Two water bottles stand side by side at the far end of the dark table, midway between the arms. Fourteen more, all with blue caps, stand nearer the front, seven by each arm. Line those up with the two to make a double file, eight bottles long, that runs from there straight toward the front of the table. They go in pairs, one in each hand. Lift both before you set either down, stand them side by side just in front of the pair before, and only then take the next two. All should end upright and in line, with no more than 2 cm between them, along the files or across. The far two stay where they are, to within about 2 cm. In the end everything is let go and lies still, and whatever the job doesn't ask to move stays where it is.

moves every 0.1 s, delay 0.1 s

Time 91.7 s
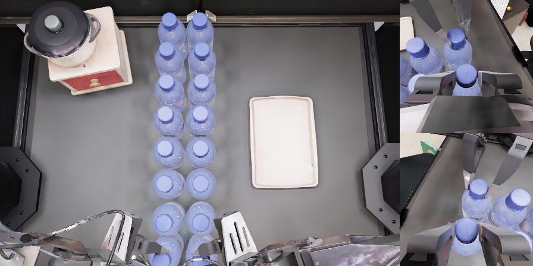C579 R499634221429568482524500403028 L485635222569569478530500595028

R504508503 L497508502
R504506502 L496508502
R504507503 L495508502
R504507503 L496507502
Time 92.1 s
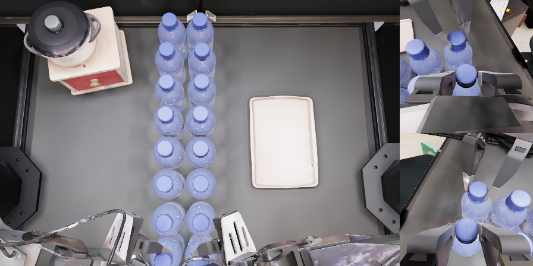C579 R499634221429568482524500403028 L485635222570568478530500595028

R504507503 L495507502
R504507503 L495507502
R504506503 L495507502
R504507503 L495507502
R505506502 L495507502
R504506503 L495507502
R504503503501500498529 L495503502501500503528
R504499503501500498529 L495499502501500503528
R507491504501500498523 L493491503500500502523
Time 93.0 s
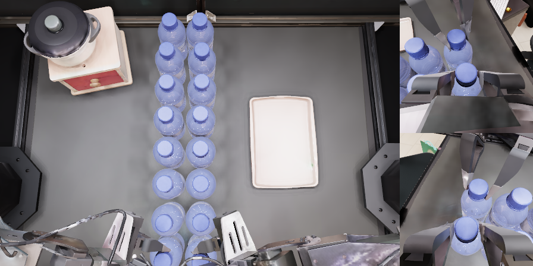C579 R500637221431570483524500403051 L484637222567571479530500595051

R506475503500500501505 L495477502500500499505
R510458504499501503500 L491462504
R513446505498501504500 L487451505499500497500
R521446506498500505500 L479452506498500497500
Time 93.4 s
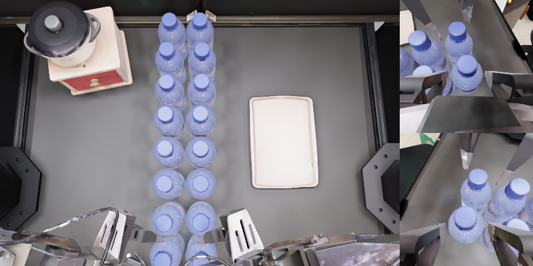C579 R505631222433573484524500403055 L480631224565573480530500595055

R528453508499500504500 L473458508498500496500
R532466509499500503500 L470469510499501496500
R532479508 L469482510
R528485506 L473490509
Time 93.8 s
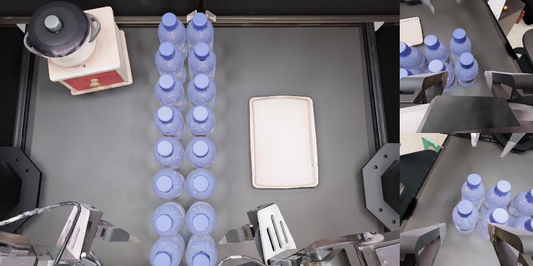C579 R514621225432571483524501403055 L470621227567571478530500595055

R523488505 L478492507
R517489504 L484493505
R514489503 L486495504
R513490502 L488496503
